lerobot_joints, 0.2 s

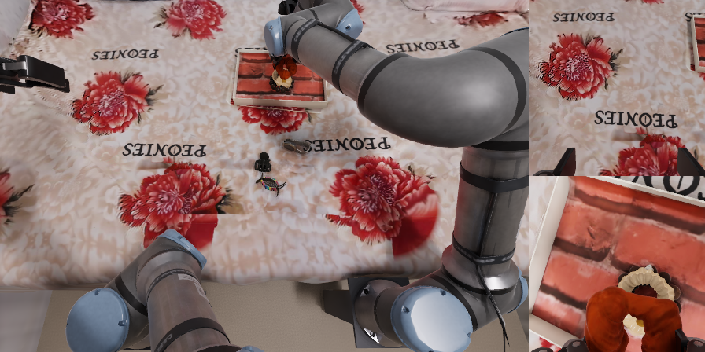R joints -67 -130 -73 -58 103 7, 743 -66 102, 5 27 -96, 29 -92 -24, 62. L joints -43 -53 -111 -85 71 42, 370 374 419, 47 2 -88, 2 -100 -1, 88. Camera 60 1 763, 39 0 -92, -1 -100 0
{"right_j1.pos": -66.9, "right_j2.pos": -130.4, "right_j3.pos": -72.6, "right_j4.pos": -57.9, "right_j5.pos": 103.2, "right_j6.pos": 7.1, "right_grip.pos": 70, "left_j1.pos": -43.4, "left_j2.pos": -52.9, "left_j3.pos": -111.0, "left_j4.pos": -85.4, "left_j5.pos": 70.8, "left_j6.pos": 41.9, "left_grip.pos": 100}

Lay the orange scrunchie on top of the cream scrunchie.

{"right_j1.pos": -67.1, "right_j2.pos": -132.8, "right_j3.pos": -70.8, "right_j4.pos": -56.3, "right_j5.pos": 103.3, "right_j6.pos": 6.9, "right_grip.pos": 57, "left_j1.pos": -43.4, "left_j2.pos": -52.9, "left_j3.pos": -111.0, "left_j4.pos": -85.4, "left_j5.pos": 70.8, "left_j6.pos": 41.9, "left_grip.pos": 100}
